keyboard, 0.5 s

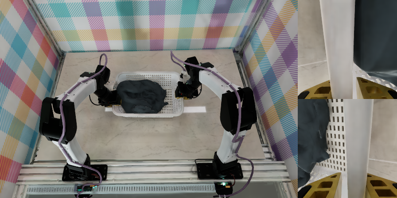R 142 868 521, -34 94 3, 94 34 1, 18. L -183 876 487, 34 94 3, 94 -34 -1, 18. Camera 965, -2 86 51, 100 2 0

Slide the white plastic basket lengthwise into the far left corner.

R> d15 r46 s1 z22 L> a2 r1 w2 z22
